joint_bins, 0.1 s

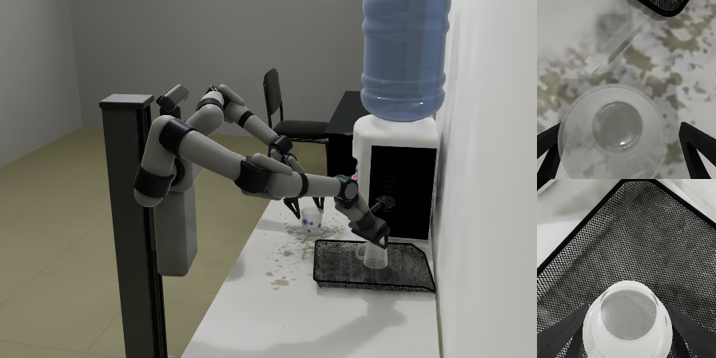R joints -70 12 -69 -60 74 41 -2, 638 17 86, 43 37 -82, 65 -76 0, 60. L joints -42 93 -58 -125 48 20 -28, 426 249 70, 33 -47 -82, -81 -59 1, 89. Torso joints 485. Base. Camera 486 -1619 873, -10 93 -34, 99 11 0

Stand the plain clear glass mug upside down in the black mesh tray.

128 128 128 128 128 128 128 221 128 126 129 129 128 129 129 237 128 128 128 128
